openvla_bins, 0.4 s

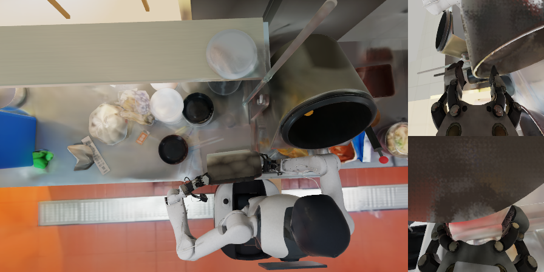R 337 177 1535, -94 -7 33, 9 -99 6, 121. L 27 244 1387, 86 -51 7, -16 -13 98, 56. Camera 1579, 0 -7 -100

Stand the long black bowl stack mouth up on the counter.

128 128 128 128 128 128 255 141 123 128 128 128 129 115
